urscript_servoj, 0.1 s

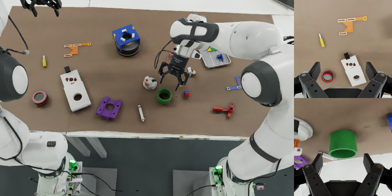R joints 15 15 9 -119 30 104 37, 361 -98 68, -60 30 -74, -46 -89 1, 79. L joints 1 0 -1 -98 0 97 -1, 554 443 306, -4 1 -100, 7 -100 -1, 88. Camera -181 9 1031, 44 0 -90, 3 -100 2
servoj([0.2649, 0.2682, 0.1495, -2.0737, 0.5317, 1.8073, 0.6443]) # right
rq_move(24) # right
servoj([0.0167, 0.0023, -0.0215, -1.7162, 0.0026, 1.6912, -0.0120]) # left
rq_move(0) # left

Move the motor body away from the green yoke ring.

servoj([0.3054, 0.2128, 0.1535, -2.0420, 0.4534, 1.8484, 0.8431]) # right
rq_move(23) # right
